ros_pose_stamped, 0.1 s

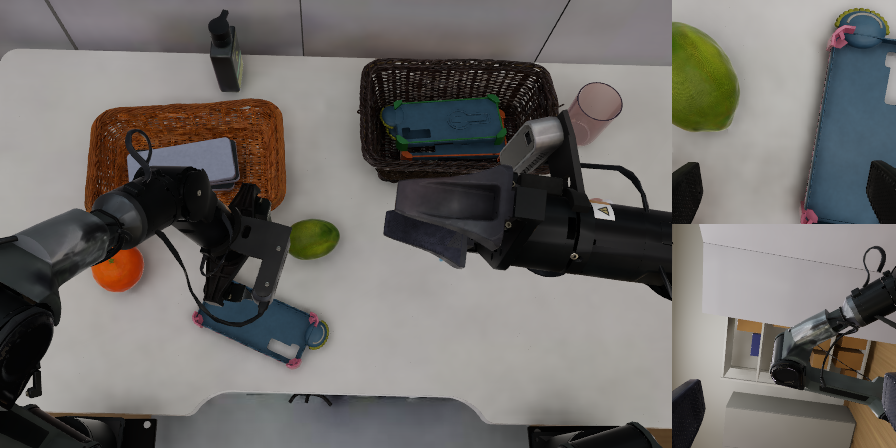R 175 -53 474, 12 99 2, 18 0 -98, 99. L 250 109 89, -5 -29 -96, -97 23 -2, 92. Camera 3 1 907, 35 0 -94, 2 -100 1
right_pose: {position: {x: 0.1754, y: -0.0531, z: 0.4744}, orientation: {x: -0.701, y: -0.021, z: -0.106, w: 0.705}}
right_gripper: {position: 0.0987}
left_pose: {position: {x: 0.2501, y: 0.1088, z: 0.0894}, orientation: {x: 0.611, y: -0.777, z: 0.101, w: 0.109}}
left_gripper: {position: 0.0917}

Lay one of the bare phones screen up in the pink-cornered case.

right_pose: {position: {x: 0.1754, y: -0.0530, z: 0.4746}, orientation: {x: -0.701, y: -0.021, z: -0.106, w: 0.705}}
right_gripper: {position: 0.0996}
left_pose: {position: {x: 0.2861, y: 0.1241, z: 0.1115}, orientation: {x: 0.636, y: -0.758, z: 0.107, w: 0.097}}
left_gripper: {position: 0.0925}
